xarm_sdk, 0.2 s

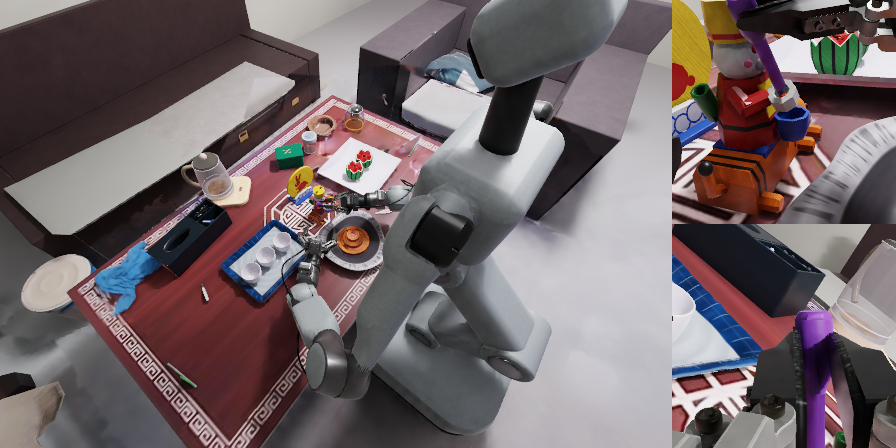R 443 48 152, 75 66 -6, 60 -63 50, 15. L 390 99 108, 50 -86 -8, -87 -50 0, 96. Camera -49 535 1035, 36 -43 -83, -76 -65 0
right.set_servo_cartesian([442.6, 47.6, 152.3, 96.6, -59.9, 125.9])
right.set_gripper_position(125)
left.set_servo_cartesian([390.3, 98.9, 108.3, -178.1, -85.3, -62.1])
left.set_gripper_position(810)

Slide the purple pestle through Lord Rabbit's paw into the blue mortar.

right.set_servo_cartesian([442.9, 46.4, 150.4, 96.6, -59.9, 125.9])
right.set_gripper_position(0)
left.set_servo_cartesian([390.3, 98.8, 108.5, -178.7, -85.3, -61.5])
left.set_gripper_position(818)
